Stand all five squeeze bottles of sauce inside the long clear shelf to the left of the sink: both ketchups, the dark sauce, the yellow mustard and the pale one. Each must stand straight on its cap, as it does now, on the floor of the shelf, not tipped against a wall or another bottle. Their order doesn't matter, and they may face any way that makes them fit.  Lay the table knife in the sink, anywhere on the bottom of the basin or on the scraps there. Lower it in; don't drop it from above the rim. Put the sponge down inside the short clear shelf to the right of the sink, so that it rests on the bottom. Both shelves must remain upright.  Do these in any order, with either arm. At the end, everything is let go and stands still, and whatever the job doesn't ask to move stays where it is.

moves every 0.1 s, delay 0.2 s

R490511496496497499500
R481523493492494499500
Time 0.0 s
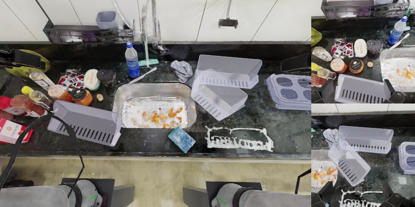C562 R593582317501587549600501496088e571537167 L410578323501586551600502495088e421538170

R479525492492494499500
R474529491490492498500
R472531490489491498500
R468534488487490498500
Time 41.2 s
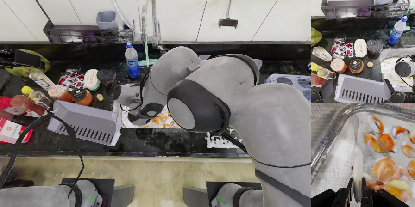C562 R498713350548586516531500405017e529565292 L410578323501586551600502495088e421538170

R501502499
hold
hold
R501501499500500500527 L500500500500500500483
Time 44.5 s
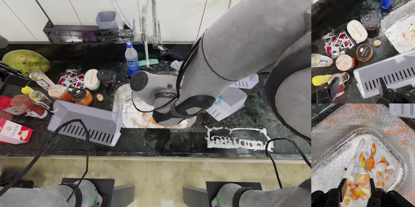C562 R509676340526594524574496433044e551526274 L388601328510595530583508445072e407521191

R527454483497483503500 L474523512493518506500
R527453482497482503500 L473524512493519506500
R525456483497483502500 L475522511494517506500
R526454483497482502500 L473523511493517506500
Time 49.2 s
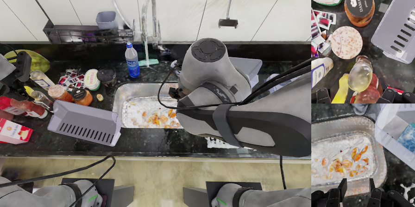C562 R528642328504598521598500480044e570508230 L359640338500600500526500403072e408511248

L503515496
L503514496
L503513496
L503510497
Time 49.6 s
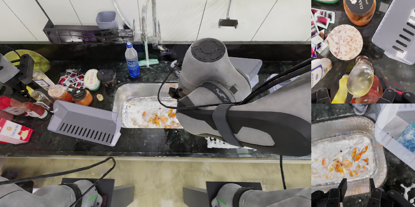C562 R528642328504598521598500480044e569508231 L359643338499600500526500403072e410511252

L504507497
L504505497
L505504497
L504504497
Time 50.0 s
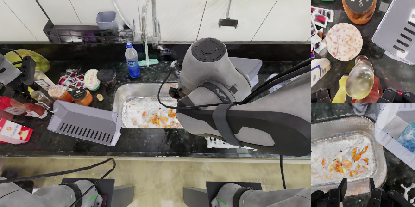C562 R529642328504598521598500480044e569508231 L359645338499600500526500403072e411512254

L505504497
L504503497
L504502498
L503501499
L503500500
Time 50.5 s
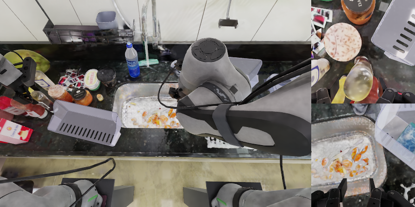C562 R529642328504598521598500480044e569508231 L359646337499600500526500403072e411512254

L502499500
L502498500
L501498500
L501498500
hold
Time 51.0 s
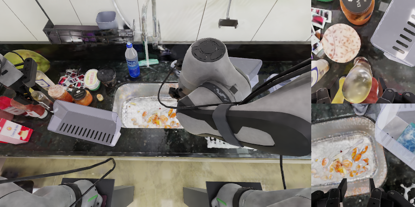C562 R528642328504598521598500480044e569508231 L360647337499600500526500403072e411512254

hold
hold
hold
hold
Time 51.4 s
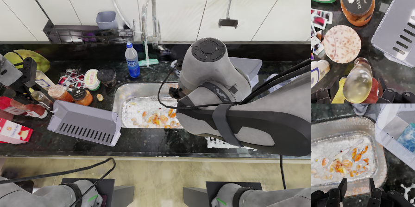C562 R528642328504598521598500480044e569508231 L360646337500600500526500403072e411511254

hold
L499500499499500500460
L499500499499500500460
L499500499499500500460
L499500500499500500460
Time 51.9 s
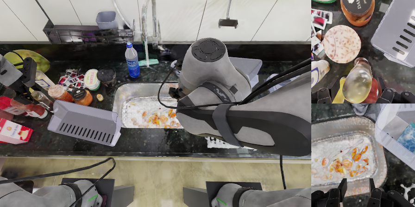C562 R528642328504598521598500480044e569508231 L360646337500600501526500403070e411511254

L500500500499500500460
L500500500499500500460
L500500500499500500460
L499500500499500500460
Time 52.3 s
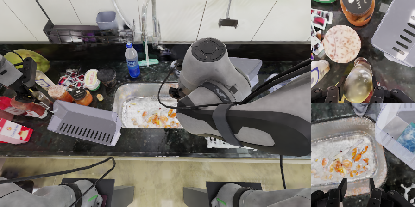C562 R528642328504598521598500480044e569508231 L360646337500600501526501403048e411511254

L499500500
L499500500
hold
hold
L502484502
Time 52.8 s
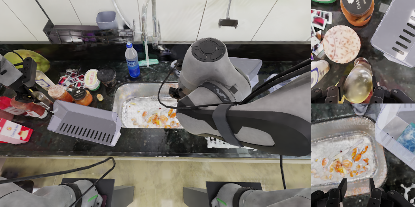C562 R528642328504598521598500480044e569508231 L360646337500600500526500403048e411511253

L505468505
L505445506
L504426506
L503415504504498499490
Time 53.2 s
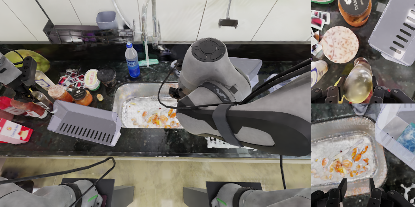C562 R528642328504598521598500480044e569508231 L361644336500600497524497403048e410511251

L501411501505498499490
L501412499504498500490
L502414498504498500490
L515435494503498501490
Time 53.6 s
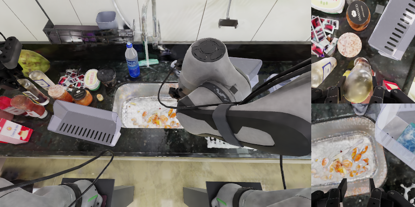C562 R528642328504598521598500480044e569508231 L361622338501600497524497403048e405510237

L528456490502497502490
L537474487501497502490
L542488485501497502490
L544496483502498502490
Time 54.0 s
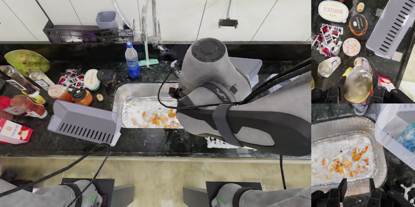C562 R528642328504598521598500480044e569508231 L366602336502600499525498403048e402511225

L545500481502498502490
L533500484503498502490
L533500484503498501490
L535499483503498501490
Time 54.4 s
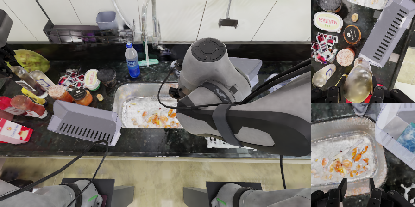C562 R528642328504598521598500480044e569508231 L379601333501600497525497403048e402512218

L541499481503498501490
L533499485503498502490
L534499485503498502490
L536499484503497501490
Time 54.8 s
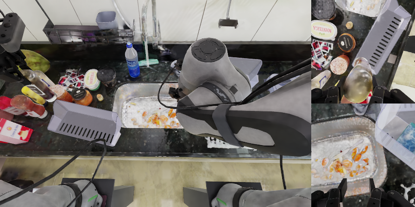C562 R528642328504598521598500480044e569508231 L388601329501600497526497403048e402513213

L542500483503497501490
L534500486503498500490
L537500486503498499490
L542499485503498498490
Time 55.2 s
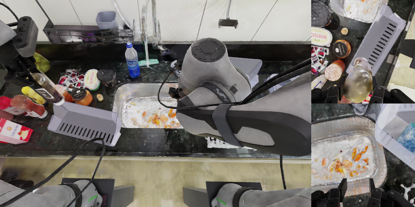C562 R528642328504598521598500480044e569508231 L400600324499600497526497404048e402515207

L549499484503497498490
L541499487503498498490
L542499486503498498490
L543499485503497498490
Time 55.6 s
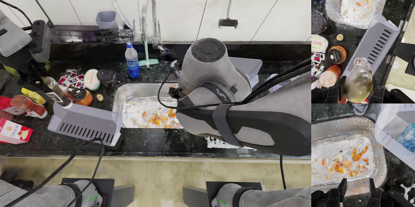C562 R528642328504598521598500480044e569508231 L410600320498600497527498404048e402516203

L549499483503497498490
L540499487503498498490
L541500486503498498490
L542500485502497498490
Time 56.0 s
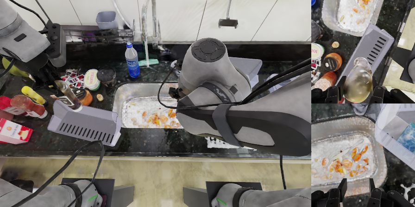C562 R528642328504598521598500480044e569508231 L421600316498600498527498404048e401517200

L548500483502497497490
L539499486502498498490
L533512488502498498490
L526521490502497498490
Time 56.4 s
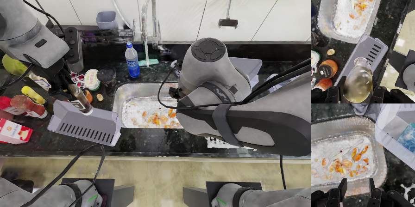C562 R528642328504598521598500480044e569508231 L431601313498600498528498404048e401518199

L524528492502497497490
L522525496503497497490
L517523499504498497490
L513520502504498497490
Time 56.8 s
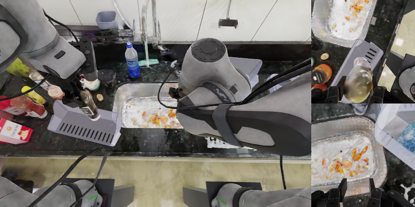C562 R528642328504598521598500480044e569508231 L438606309497600497528497404048e401518199

L511519504504498497490
L510517504503498497490
L509515505503498497490
L509513505503498497490
